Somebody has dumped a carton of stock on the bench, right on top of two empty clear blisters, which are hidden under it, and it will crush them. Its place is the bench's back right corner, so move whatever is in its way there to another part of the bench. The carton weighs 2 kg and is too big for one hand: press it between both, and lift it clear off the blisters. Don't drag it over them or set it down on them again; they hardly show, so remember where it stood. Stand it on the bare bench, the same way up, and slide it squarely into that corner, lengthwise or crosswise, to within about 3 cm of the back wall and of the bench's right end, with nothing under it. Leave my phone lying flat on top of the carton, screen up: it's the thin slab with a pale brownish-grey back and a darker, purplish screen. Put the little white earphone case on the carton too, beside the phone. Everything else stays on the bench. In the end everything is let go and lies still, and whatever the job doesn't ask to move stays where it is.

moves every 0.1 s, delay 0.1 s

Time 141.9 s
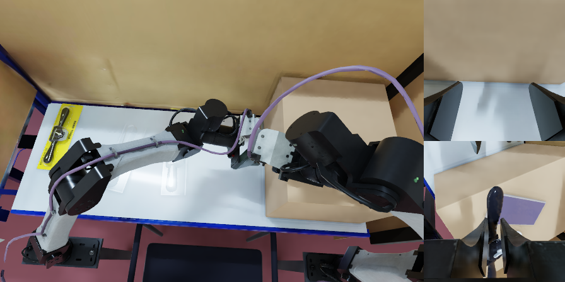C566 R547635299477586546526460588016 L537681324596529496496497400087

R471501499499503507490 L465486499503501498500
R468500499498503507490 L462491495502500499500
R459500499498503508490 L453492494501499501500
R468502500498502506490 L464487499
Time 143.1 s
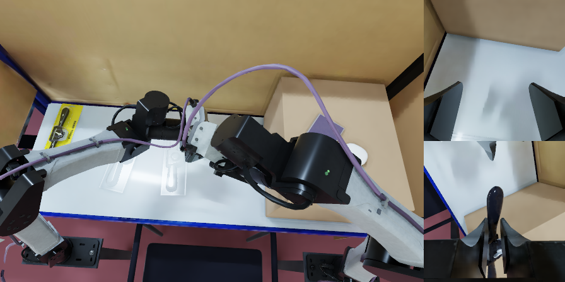C566 R515637299466583544536469588016 L504675328595531509511497401087

R475512496496502504490 L463493495502497501500
R477515497495503504490 L460497493501497502500
R473518497494503505490 L451501491500495503500
R477515497495502505490 L461503491499497503500
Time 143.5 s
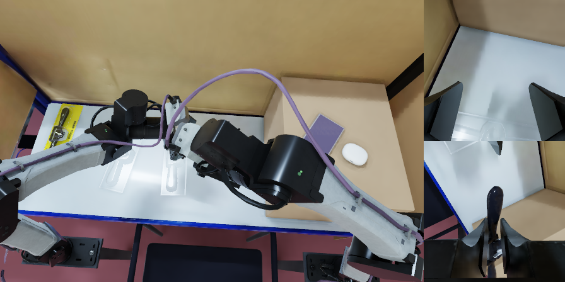C566 R508641299465583542539472588016 L493671329594530517518499402087

R480522497494502504490 L462504489498497503500
R484529496493502503490 L460507487497498503500
R486540494491502502490 L450509486496496504500
R489530493492501502490 L461507487497498503500
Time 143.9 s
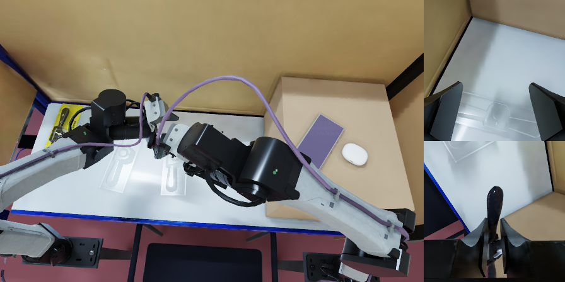C566 R504649300466585541543475587016 L481669331592530524525500403087

R491528494492501504490 L464506486497498503500
R493529495492502505490 L463509485496498504500
R496541494490503503490 L454511485496497504500
R499528494491502503490 L462510485496498504500
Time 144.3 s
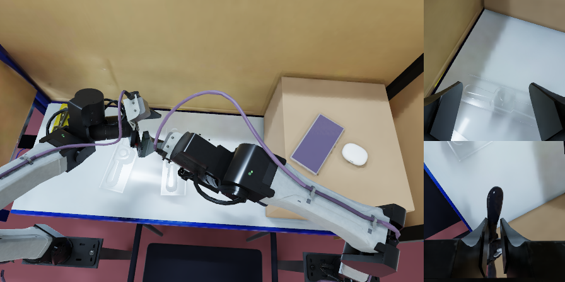C566 R502662299470588537545479587015 L470667332590531531532501405087

R498523497492502506490 L465511484496499503500
R498525501492503506490 L465512482495499503500
R502537502490504504490 L458513483495498504500
R503526502491503504490 L468512483495499503500
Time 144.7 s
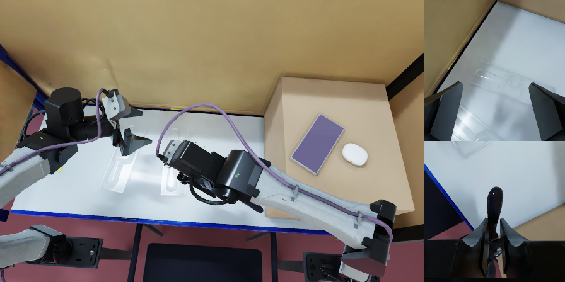C566 R501673298472590533547483587015 L458666333587532537539502408087

R502527504491503504490 L475512481495501503500
R502532506491503504490 L479514480494501502500
R504543507490503502490 L475514481494500502500
R505538505490503501490 L481513482495501501500
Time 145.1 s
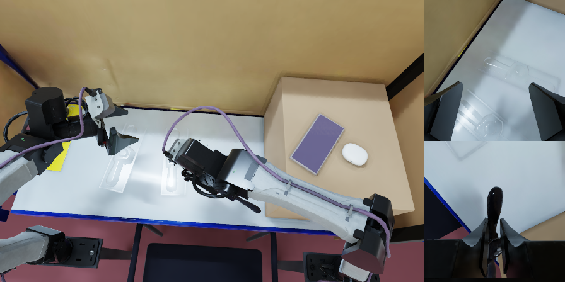C566 R502681301472591530551487585015 L449665333585534541543503410087

R504540506490502501490 L487513482495502501500
R504544506490502501490 L491513481495503501500
R506549507489502501490 L491513482495503501500
R507552506489502500490 L493512483495503500500
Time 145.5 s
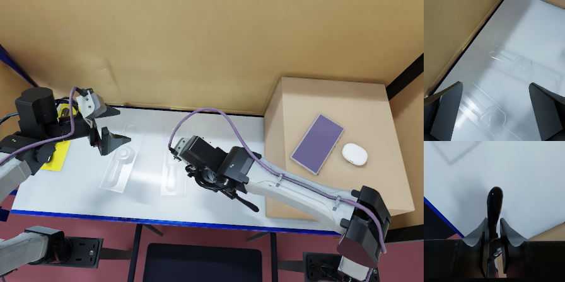C566 R504691305473592528554491584015 L444665333583535543545503411087

R506549504490501500490 L496511484495503500500
R504538500491500501490 L499511484496503500500
R503533497492499501490 L499510484496503500500
R503529495493499502490 L499510485496503500500
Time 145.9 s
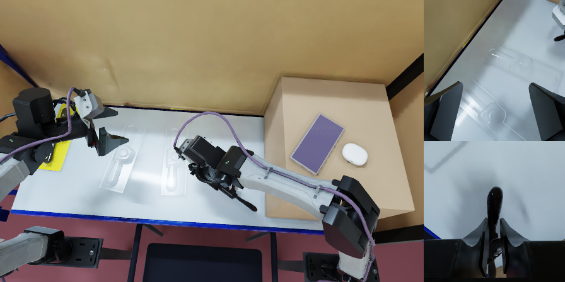C566 R505703308474594524556494582015 L443666333583536543545502411087

R505528494493499501490 L499510485496503500500
R506528493493499500490 L499510485496503500500
R507525494493499500490 L499510485496503500500
R507523494493499500490 L499509485497503500500
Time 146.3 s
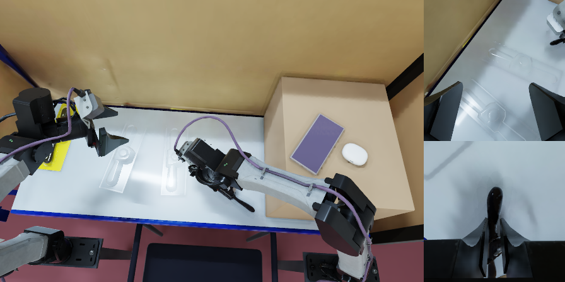C566 R504708308473593524556495583015 L443666333583536543545502411087

R508522493493499500490 L499509485497503500500
R508521493493499499490 L499509485497503500500
R509522493493499499490 L499510485496503500500
R509522493493499499490 L500510485496503499500
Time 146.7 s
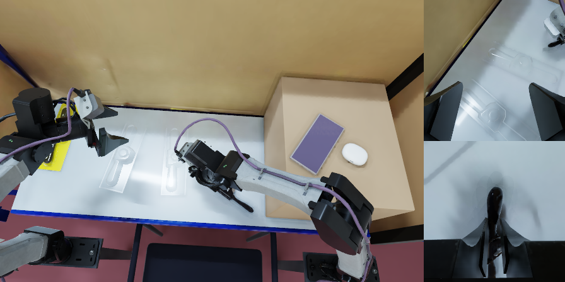C566 R504710308473593525556495583015 L443666333583536543545503411087

R509519492493499499490 L500510486496503499500
R509518492493499499490 L500510486496503499500
R509517492493499499490 L499510486496502500500
R509517492493499499490 L499510486496502500500
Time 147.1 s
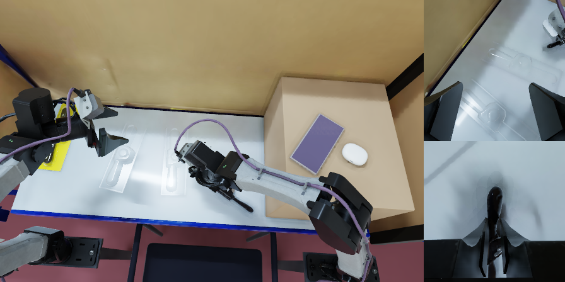C566 R504711308472593525556495583015 L443666333583536542545503410087

R509517492493499499490 L499510486496502500500
R509517492493499499490 L499510486496502500500
R509516493493499498490 L499510486496502500500
R509514493494499498490 L499509487497502500500
R509512492495499497490 L500507491497502499500
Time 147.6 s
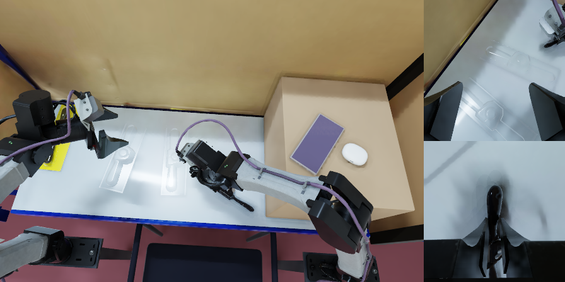C566 R504712308471593523556497583015 L443667331583536541544501410087

R509512492495499497490 L500504495
R509512492495499497490 L500502498
R509512492495499496490 L500502498
R509512492496499496490 L500502498
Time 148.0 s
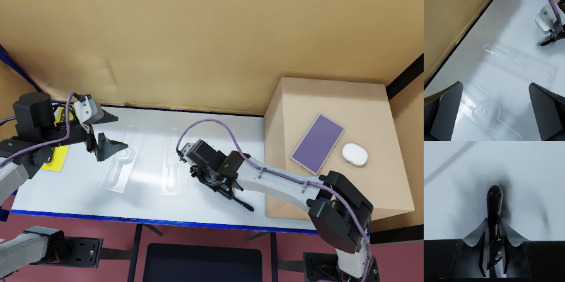C566 R504713308470593523556498583015 L443667330584537540543500410087

R509512492496499496490 L499503498
R509512492496499496490 L499502499
R509512492496499496490 L500502499
R509512492496499496490 L500502498
R509512492496499496490 L500503498
R509512492496499496490 L500502498
R509512492496499496490 L500502498
R509512492496499496490 L500503498
R509511492496499496490 L500502498
R509512492496499496490 L500502499
R509512492496499496490 L500502499
R509512492496499496490 L500502499
R509512492496499496533 L500502499
R509511492496499496533 L500502498
R509510493496499496527 L500502499
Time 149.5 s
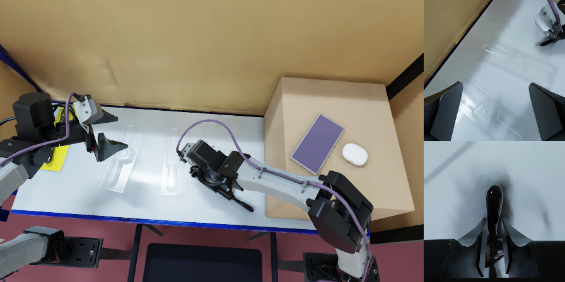C566 R504713308470593522556498583032 L443667329584536540543500410087

R506508492496499497500 L500502499
R506508491497499497500 L500502499
R506508491497499497500 L500502499
R506508491497499497500 L500502499
R506504491497499497500 L500502499
R506499491497499497500 L500502499
R506485491497499497500 L500502500
R506472491497499497500
R507457488497498498500
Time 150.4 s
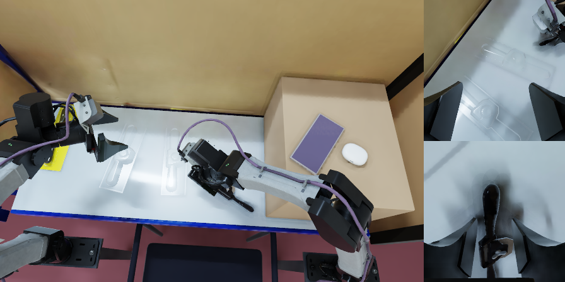C566 R505713308471593521557499582046 L443668329584537540543499410087

R506442486
R508432479502495504500
R511425471504493507500
R517427460505491509500
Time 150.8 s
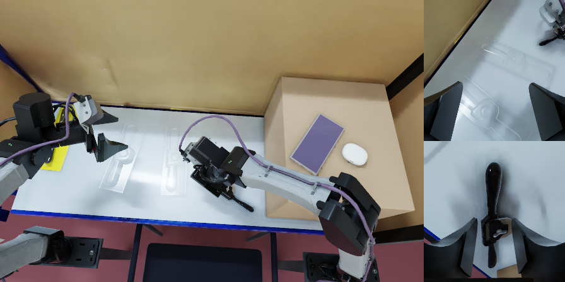C566 R508705305473594519556500583046 L443668329584536540543499410087

R522437450504489507500
R524451451503489505500
R522458457503489504500
R517467469503492503500
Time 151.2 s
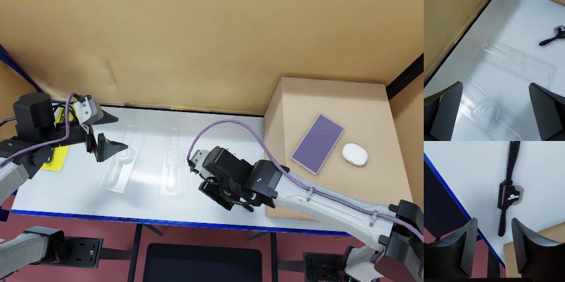C566 R512688293463590520549501587046 L443668329584536540543499410087

R514473476502493502500
R510481484502495501500
R509486488501496500500
R508487490501497500500
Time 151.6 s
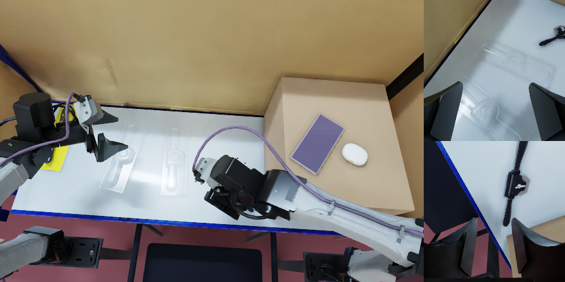C566 R514683288460589520546501589046 L443668329584537540543499410087

R506486491501497501500
R506486491501497501500
R506485491502497501500
R505485492502497501500
R505484492502497501500
R505484492502497501500
R505484492502497501500
R505484492502497501500
R505484492502497501500
R504486494502497501500
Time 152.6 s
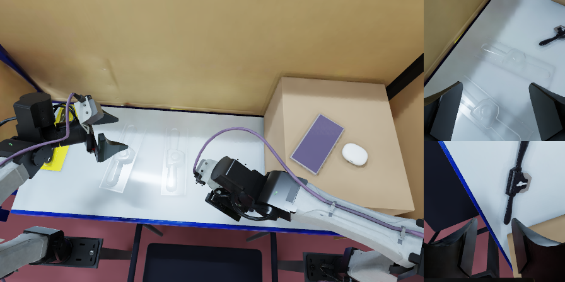C566 R515683287460590519545501590046 L443668329584537539543499410087

R503491497
R501496500
hold
hold
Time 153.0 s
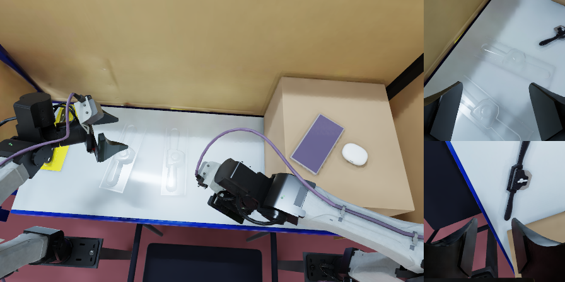C566 R516680285459589519543500590046 L443668329584537539543499410087

R499498501
R499498501
R498498501
R498498501
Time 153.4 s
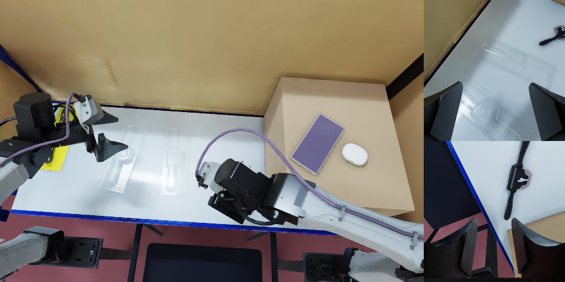C566 R516680285459589519543500590046 L443668329584537539543499410087

R498498501
R498498501
R498498501
R498498502
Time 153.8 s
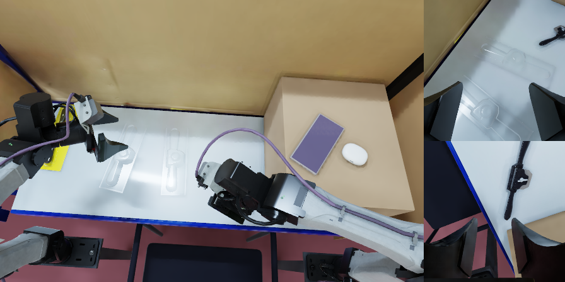C566 R516680285459589519542500591046 L443668329584537539543499410087

R498498502
R499498502
R499498502
R499498502
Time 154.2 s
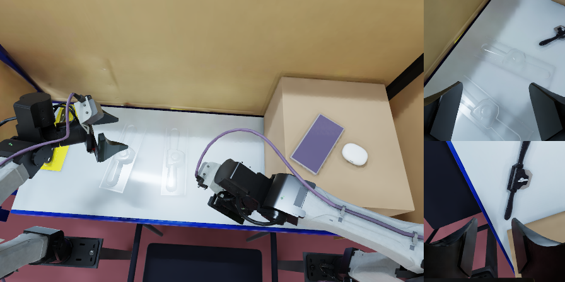C566 R516680285459589519542500591046 L443668329584537539543499410087

R499498502
R499498502
R499498502
R499498502
R498498501
R498498501
done
